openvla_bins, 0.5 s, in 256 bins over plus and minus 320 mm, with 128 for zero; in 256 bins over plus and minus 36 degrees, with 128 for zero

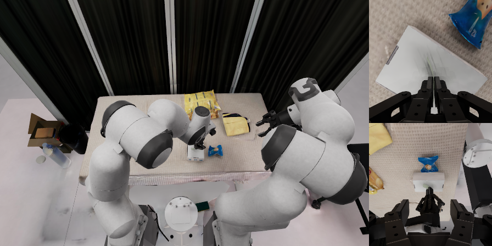R 372 31 1004, -69 40 61, -3 82 -57, 52. L 69 133 1173, -3 57 82, 54 70 -46, 2. Camera 1108, 2 -57 -82

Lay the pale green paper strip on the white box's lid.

128 128 128 128 128 128 157 128 128 128 129 128 127 79
